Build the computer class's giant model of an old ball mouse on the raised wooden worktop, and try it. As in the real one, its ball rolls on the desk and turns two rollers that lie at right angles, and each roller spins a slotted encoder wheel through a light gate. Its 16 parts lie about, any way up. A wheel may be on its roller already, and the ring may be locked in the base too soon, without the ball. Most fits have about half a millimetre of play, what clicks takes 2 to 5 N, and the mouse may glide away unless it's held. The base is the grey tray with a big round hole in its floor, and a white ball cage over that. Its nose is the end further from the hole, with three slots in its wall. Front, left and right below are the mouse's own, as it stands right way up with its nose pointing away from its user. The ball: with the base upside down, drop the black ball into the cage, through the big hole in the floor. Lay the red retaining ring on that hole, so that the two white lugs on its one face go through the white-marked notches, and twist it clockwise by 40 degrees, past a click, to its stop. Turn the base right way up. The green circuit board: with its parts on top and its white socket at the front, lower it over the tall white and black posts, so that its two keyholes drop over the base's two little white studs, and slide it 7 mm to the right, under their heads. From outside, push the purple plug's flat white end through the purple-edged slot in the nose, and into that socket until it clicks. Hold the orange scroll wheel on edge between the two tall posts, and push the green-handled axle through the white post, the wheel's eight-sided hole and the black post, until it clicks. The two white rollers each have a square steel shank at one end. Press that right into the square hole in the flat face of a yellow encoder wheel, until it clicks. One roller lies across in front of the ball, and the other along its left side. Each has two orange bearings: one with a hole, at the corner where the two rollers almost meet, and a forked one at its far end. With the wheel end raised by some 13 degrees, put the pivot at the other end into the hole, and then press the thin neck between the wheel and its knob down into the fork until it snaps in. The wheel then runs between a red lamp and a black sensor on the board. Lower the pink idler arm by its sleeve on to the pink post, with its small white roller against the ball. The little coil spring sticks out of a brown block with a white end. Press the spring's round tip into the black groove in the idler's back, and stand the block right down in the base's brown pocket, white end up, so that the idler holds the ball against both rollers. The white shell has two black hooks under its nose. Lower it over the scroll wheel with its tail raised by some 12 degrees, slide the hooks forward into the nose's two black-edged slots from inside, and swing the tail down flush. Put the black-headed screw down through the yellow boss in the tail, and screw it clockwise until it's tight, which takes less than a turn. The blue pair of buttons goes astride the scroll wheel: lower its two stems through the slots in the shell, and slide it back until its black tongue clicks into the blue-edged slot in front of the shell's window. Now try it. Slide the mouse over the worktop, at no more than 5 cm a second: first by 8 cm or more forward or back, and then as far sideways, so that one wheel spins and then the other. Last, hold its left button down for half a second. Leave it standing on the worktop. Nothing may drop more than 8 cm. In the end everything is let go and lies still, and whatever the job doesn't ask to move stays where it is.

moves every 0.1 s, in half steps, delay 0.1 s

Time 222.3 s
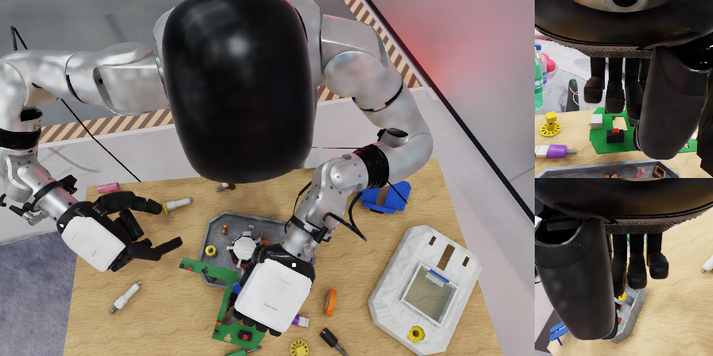C567 R449652292569557545554501416063e409596329 L486651263439575526548509587014e553615315

L558490534491498507491
L549486539487502506491
L548492547483504504491
L544496549486504502491e530444575
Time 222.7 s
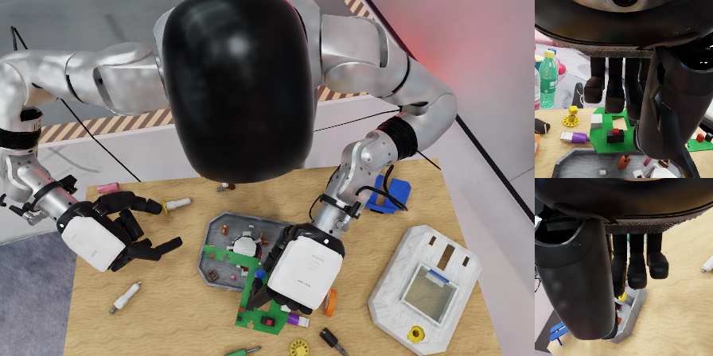C567 R449652292569557545554501416063e409596329 L497651270435573521545514588014e562608328

R527508492502500498500 L530496549484502498491e515456565
R555516483507500495500 L525500550481502493491
R571524482509500493500 L526508558482502487491
R575526484511498493495 L514510557484502486491
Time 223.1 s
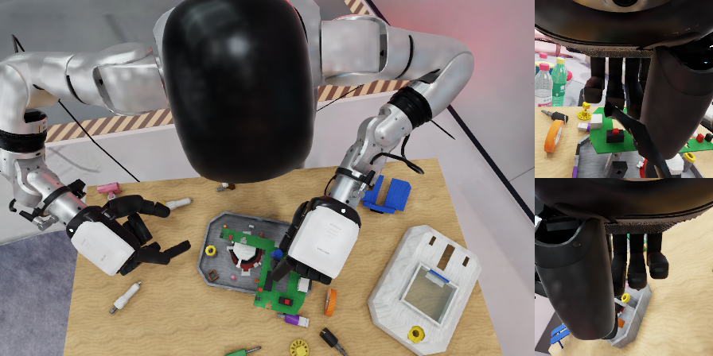C567 R455653290570555546554501416063e409598328 L504652279436575515544521587014e565600340

R579524487509498495495 L503510553486500482491
R578522491509496495500 L497514552490498482491
R580518493506496497500 L495518552494498483491
R582518493504494499500 L493522550496498483491e470510552
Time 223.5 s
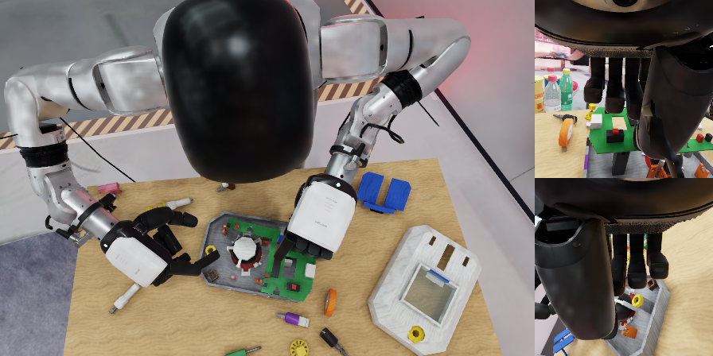C567 R468656286572550548555502417063e410602326 L505653285443582506544525586014e564598348

R563514499 L492520541500500488491e474508543
R559512498500496500500 L493516533503502492491
R555510498498498500500 L494516531507506495491
R547506498 L492514529508504499491
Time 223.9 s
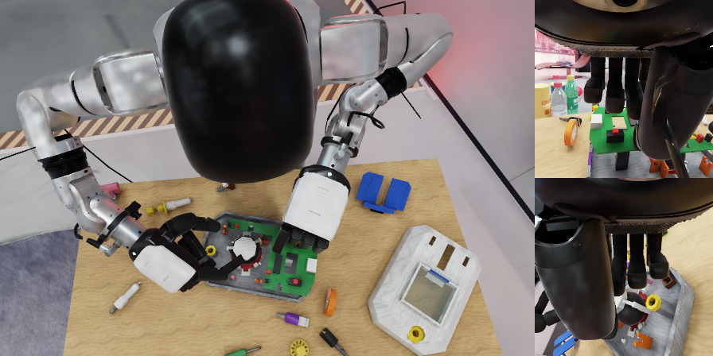C567 R479658285572549550556502417063e412607324 L505653287448585500544527586014e560600353

R534510501496496501500 L492514529508504499491
R532512500496496501500 L492512529508504501491
R526516500 L488508529508504501491
R514520502 L491506519506504501491
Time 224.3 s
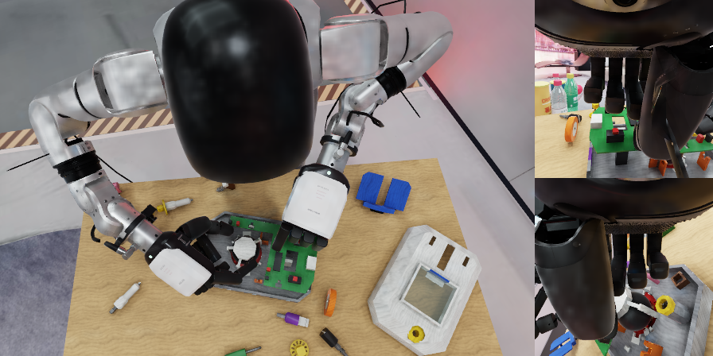C567 R484660284571550549556501417063e414611323 L505655289448585502545525586014e560600353

R504522501 L497504510
R504512503 L499504506
R506508503 L499502504e494500511
R506510503 L501502504e492500511
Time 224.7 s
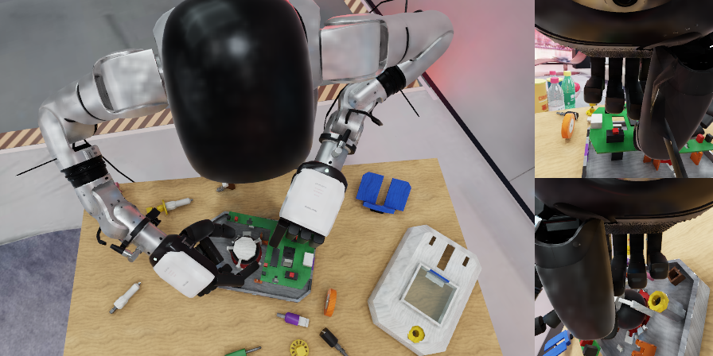C567 R484664283571550549556502417063e416613323 L504655290448585504546524586014e560599354

R506512501
R504512501 L503500496
R506506501
R506502501
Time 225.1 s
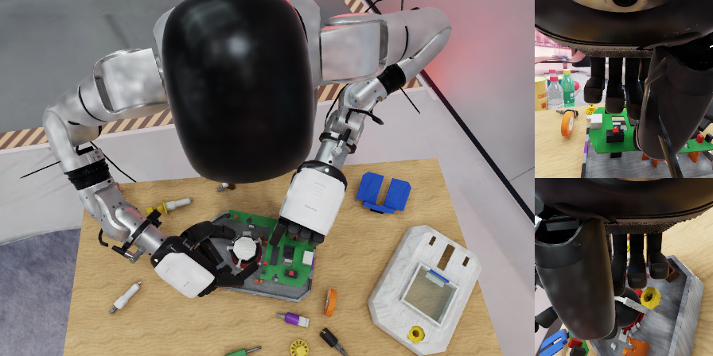C567 R484667283571550549556502417063e417615322 L504655291448585505546523586014e560599355

R508498503
R508496501496496497487
R510494501496496497487
R508494501
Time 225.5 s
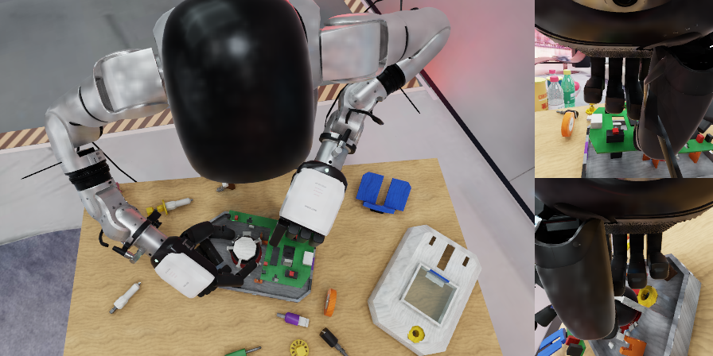C567 R484667283571550549556502417053e417615322 L504655290448585504546523586014e559599355

R506494501
R506496501
R504496501
hold
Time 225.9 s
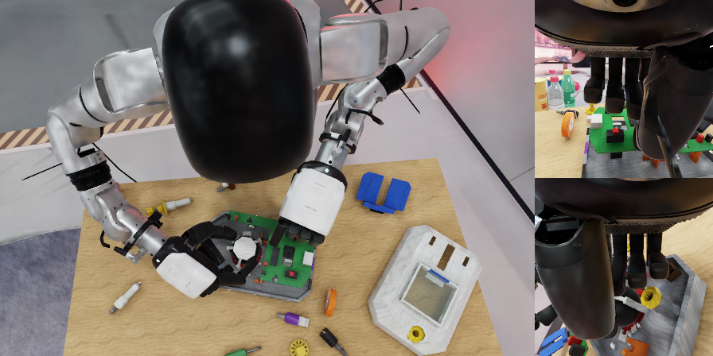C567 R485667284571550550557501418050e417615322 L504655290448585504546523586014e559599355

R500498500500500500487
R498500500500500500487
hold
hold
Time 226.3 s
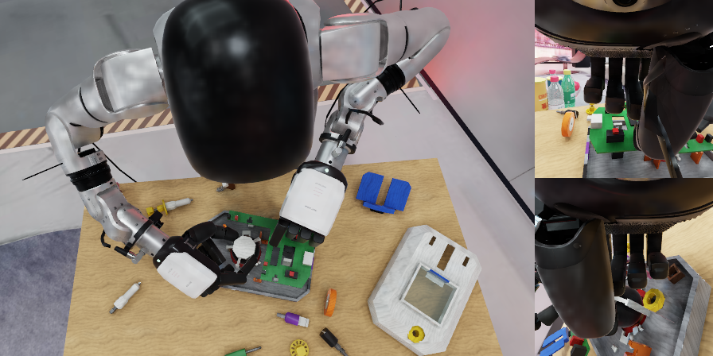C567 R485667284571550550557500418042e417615322 L504655290448585504546523586014e559599355

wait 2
R500502500500500500485
R500500498500502500485
R500502500500502502485
hold
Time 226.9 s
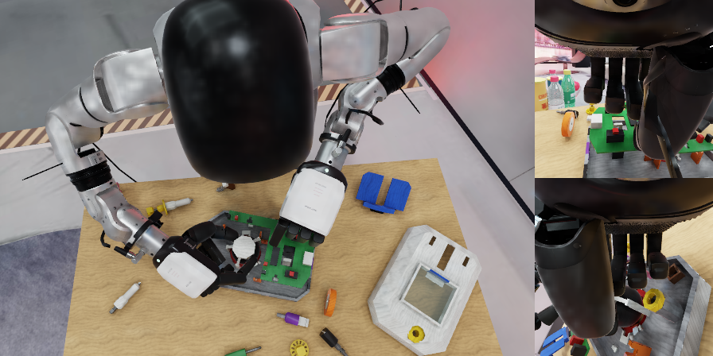C567 R485667284571550550557500418042e417615322 L504655290448585504546523586014e559599355

hold
hold
hold
hold
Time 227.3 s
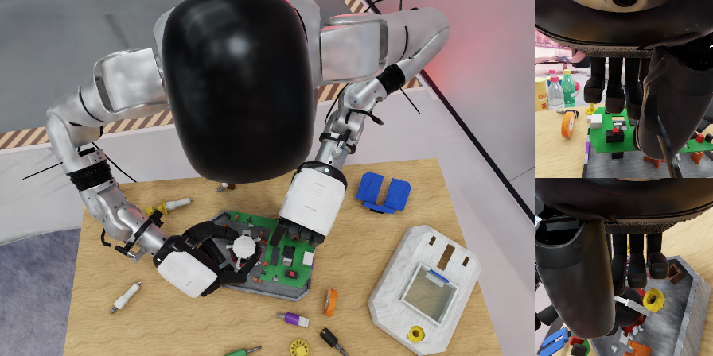C567 R485667284571550549557500418042e417615322 L504655290448585504546523586014e559599355

hold
L502504502505496497491
L501510506509492495491
L501520506507494495491
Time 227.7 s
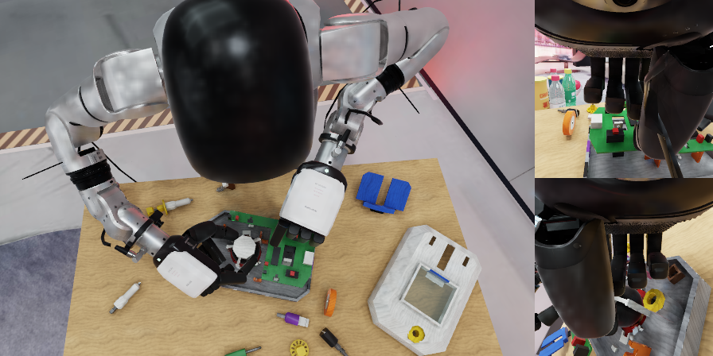C567 R485667284571551549557500418042e417615322 L505656291449586505545521587014e559600355

L499528506
L501538508
L503540508
L501524506
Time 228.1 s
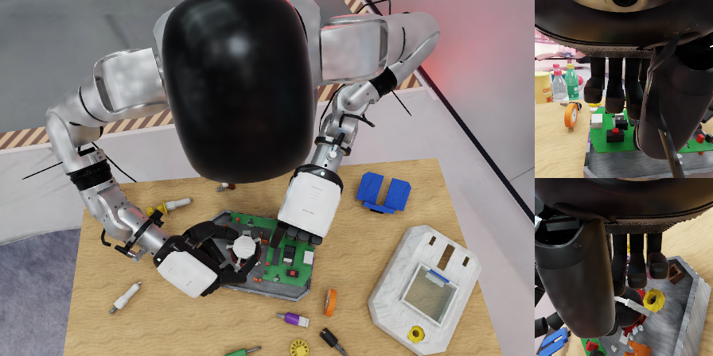C567 R485667284571551549557500418042e417615322 L505660291451587506544519588014e557603356

L499520506
L499520506
L499516504
L499514504
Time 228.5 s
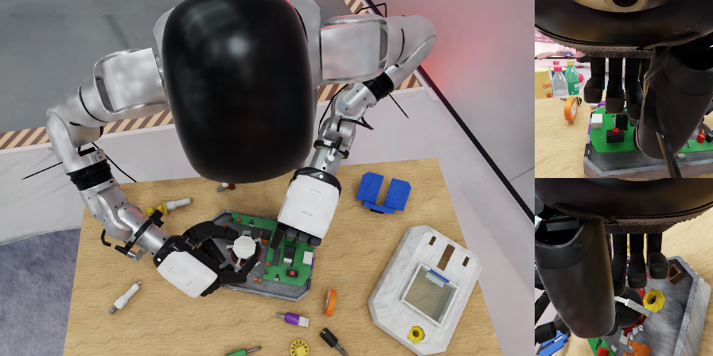C567 R485667284571551549557500418042e417615322 L505664292451587506544519588014e556604356

L497514504
L497514504
L497516504
L497516506
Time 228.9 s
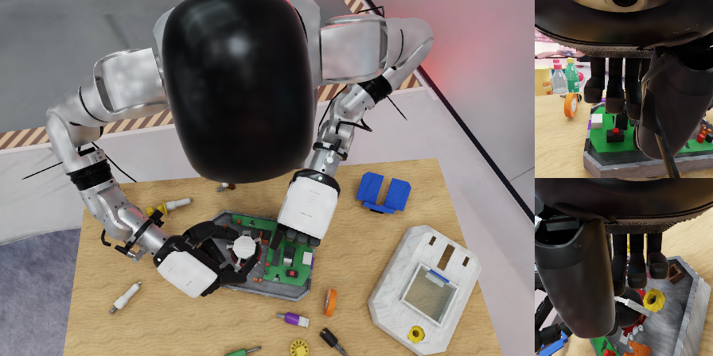C567 R485667284571551549557500418042e417615322 L505666292451587506544519588014e556605356

L497516506
L497510506
L497504504
L497502504
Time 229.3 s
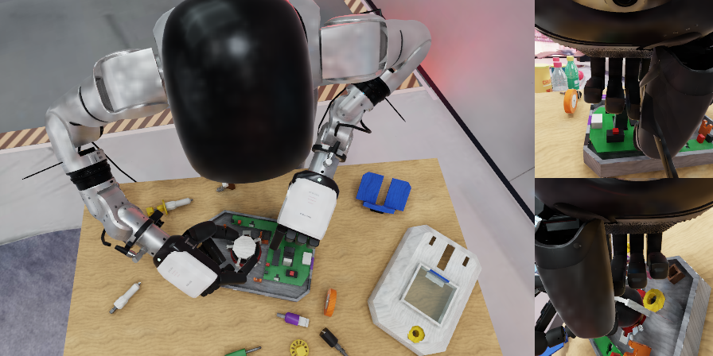C567 R485667284571551549557500418042e417615322 L505668292451587506544519588014e555606356

L498500502
hold
hold
hold
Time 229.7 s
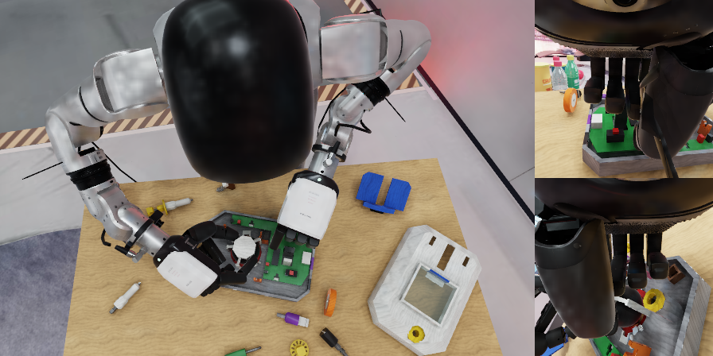C567 R485667284571551549557500418042e417615322 L504668292450587506544519588014e555606356

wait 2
L498504500
L498508498498498500491
L498512498
L500512500
L500512502
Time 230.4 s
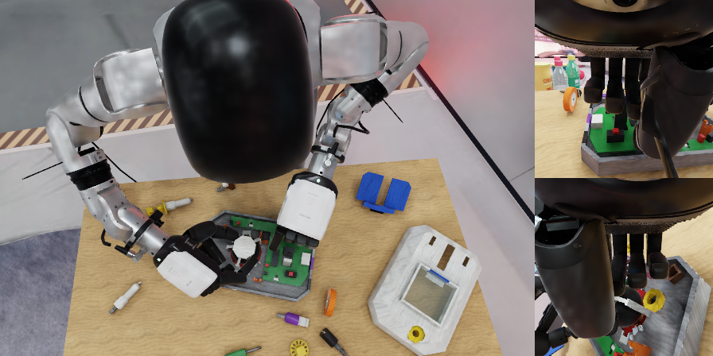C567 R485667284571551549557500418042e417615322 L504669292450586505543520588014e554607355

L499514504
L499512506
L499512506
L501512508
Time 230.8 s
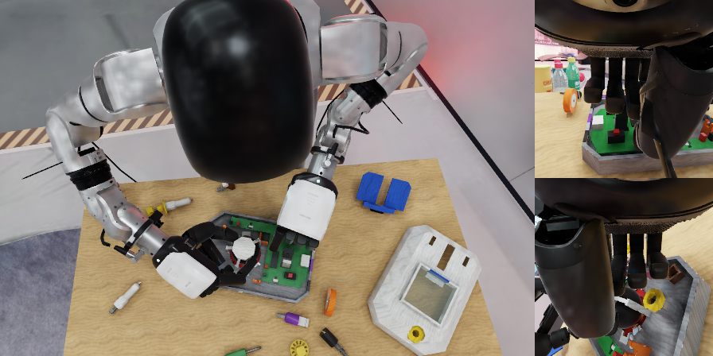C567 R485667283571551549556500417042e417615322 L504669291450587503543521588014e554607355

L501512508
L499512508
L499512508
L499512508
L501512508
L501512508
L501512508
L499512508
L499512508
L499512508
L499506506503502496491
L497502504501500494491
L499498504499500492491
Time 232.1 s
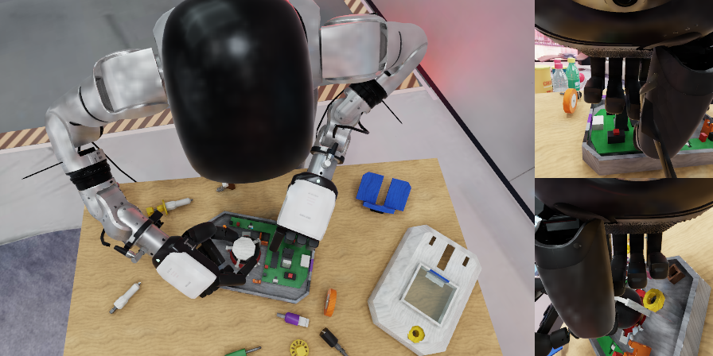C567 R485667283571551549556500417042e417615322 L504669291451587503543522588014e554607355

L499494504499500494491
L498494502
L498494500
L498496500
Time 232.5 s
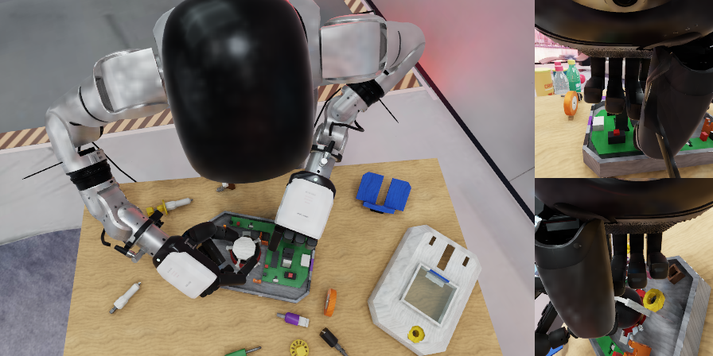C567 R485667283571551549556500417042e417615322 L504668291453588502543521588014e553607356

L498496500
hold
hold
hold
hold
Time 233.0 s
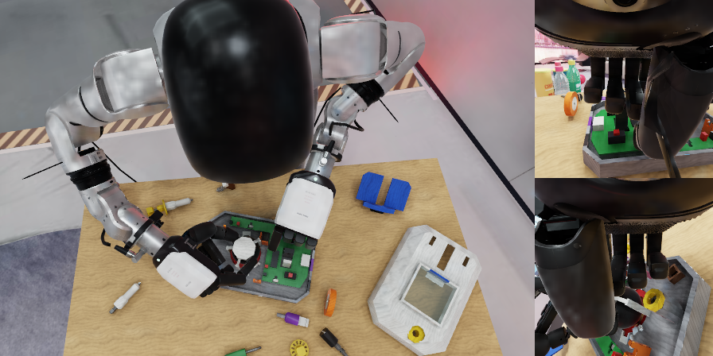C567 R485667283571551549556500417042e417615322 L504668291453588502543521588014e553607356

hold
L500502502498500498491
L501506504499500494491
L501510504
